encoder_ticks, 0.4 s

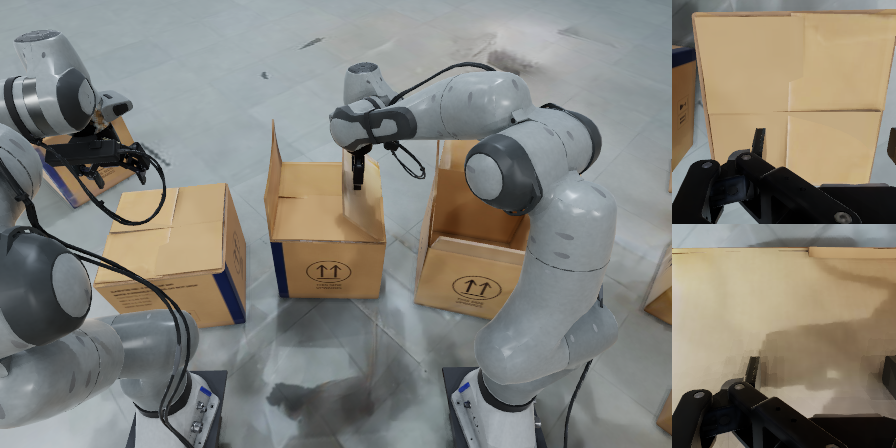R joints 17 19 12 -105 -5 123 -56, 556 -71 400, -1 0 -100, -100 3 1, 88. L joints 8 -32 7 -136 3 105 7, 374 476 565, 1 0 -100, -11 99 0, 88. Camera -296 0 1214, 64 -1 -77, -2 -100 0
2241,2260,2189,852,1991,3448,1413,88,2138,1689,2125,499,2085,3238,2133,88

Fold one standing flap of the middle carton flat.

2274,2340,2190,881,1966,3497,1461,88,2138,1689,2125,499,2085,3238,2133,88
